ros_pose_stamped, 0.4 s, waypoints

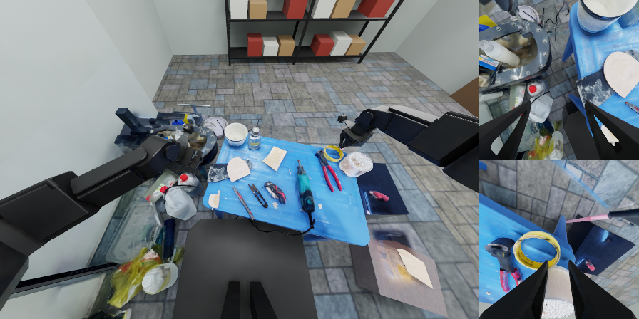R 598 -470 52, -7 -2 -100, 33 -94 0, 32. L 502 223 99, 39 -17 -91, -39 -92 0, 86. Base. Camera 218 25 568, 50 0 -87, 1 -100 0
right_pose: {position: {x: 0.5979, y: -0.4705, z: 0.0520}, orientation: {x: 0.985, y: 0.169, z: -0.037, w: 0.005}}
right_gripper: {position: 0.0319}
left_pose: {position: {x: 0.5023, y: 0.2226, z: 0.0987}, orientation: {x: 0.957, y: -0.196, z: 0.211, w: 0.044}}
left_gripper: {position: 0.0862}
base: {forward: 0.0000, left: 0.0000, turn_left: 0.000}

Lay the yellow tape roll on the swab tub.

right_pose: {position: {x: 0.6024, y: -0.4754, z: 0.0413}, orientation: {x: 0.986, y: 0.166, z: -0.024, w: 0.006}}
left_pose: {position: {x: 0.5024, y: 0.2223, z: 0.0987}, orientation: {x: 0.957, y: -0.196, z: 0.212, w: 0.044}}
left_gripper: {position: 0.0875}
